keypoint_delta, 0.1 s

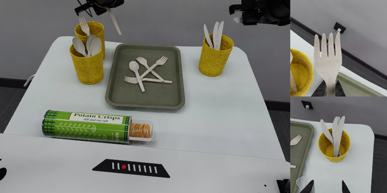R 254 266 501, -9 72 69, 99 0 13, 30. L -100 324 664, -7 67 74, 88 -31 36, 10. Camera 507, 2 73 68, 100 -3 0

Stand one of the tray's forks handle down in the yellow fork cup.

R500500500496500499505500501 L481489494481487509495476519
